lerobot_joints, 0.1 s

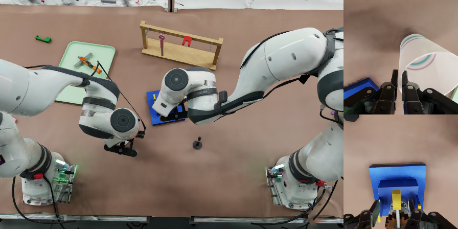R joints 45 14 22 -126 -35 145 -97, 253 8 146, 28 6 -96, -22 98 0, 48. L joints -56 -8 -23 -158 25 145 92, 129 173 115, 27 9 -96, 18 97 14, 6. Camera -262 6 1100, 44 -1 -90, 1 -100 2
{"right_j1.pos": 45.1, "right_j2.pos": 14.1, "right_j3.pos": 21.8, "right_j4.pos": -125.6, "right_j5.pos": -34.8, "right_j6.pos": 144.6, "right_j7.pos": -97.1, "right_grip.pos": 56, "left_j1.pos": -55.6, "left_j2.pos": -7.9, "left_j3.pos": -23.0, "left_j4.pos": -157.6, "left_j5.pos": 25.1, "left_j6.pos": 145.5, "left_j7.pos": 92.1, "left_grip.pos": 7}

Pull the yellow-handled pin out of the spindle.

{"right_j1.pos": 45.7, "right_j2.pos": 14.6, "right_j3.pos": 21.8, "right_j4.pos": -125.3, "right_j5.pos": -35.4, "right_j6.pos": 144.5, "right_j7.pos": -96.5, "right_grip.pos": 56, "left_j1.pos": -55.4, "left_j2.pos": -7.1, "left_j3.pos": -23.1, "left_j4.pos": -157.1, "left_j5.pos": 25.4, "left_j6.pos": 145.6, "left_j7.pos": 91.4, "left_grip.pos": 0}
